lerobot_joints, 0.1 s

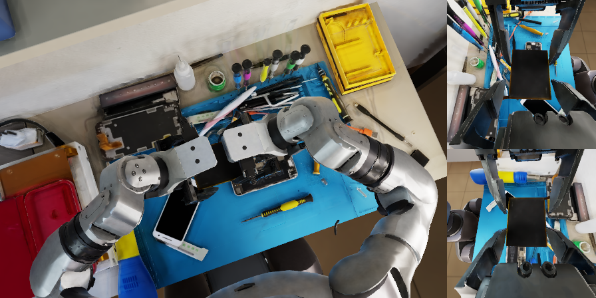R joints -39 -48 24 -24 15 51 70, 236 -53 114, -1 67 -74, 100 1 -1, 67. L joints -57 41 -39 -25 -26 67 -53, 239 -10 115, -1 -64 -77, -100 1 0, 75. Camera 131 -5 867, 16 -6 -99, -32 -95 0
{"right_j1.pos": -39.4, "right_j2.pos": -48.2, "right_j3.pos": 23.6, "right_j4.pos": -24.3, "right_j5.pos": 15.1, "right_j6.pos": 50.6, "right_j7.pos": 70.4, "right_grip.pos": 82, "left_j1.pos": -57.2, "left_j2.pos": 40.7, "left_j3.pos": -39.1, "left_j4.pos": -24.9, "left_j5.pos": -25.8, "left_j6.pos": 66.9, "left_j7.pos": -53.5, "left_grip.pos": 92}

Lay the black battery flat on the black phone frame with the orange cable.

{"right_j1.pos": -39.4, "right_j2.pos": -48.2, "right_j3.pos": 23.6, "right_j4.pos": -24.3, "right_j5.pos": 15.2, "right_j6.pos": 50.6, "right_j7.pos": 70.2, "right_grip.pos": 68, "left_j1.pos": -56.8, "left_j2.pos": 40.3, "left_j3.pos": -40.2, "left_j4.pos": -24.0, "left_j5.pos": -25.3, "left_j6.pos": 65.7, "left_j7.pos": -53.7, "left_grip.pos": 68}
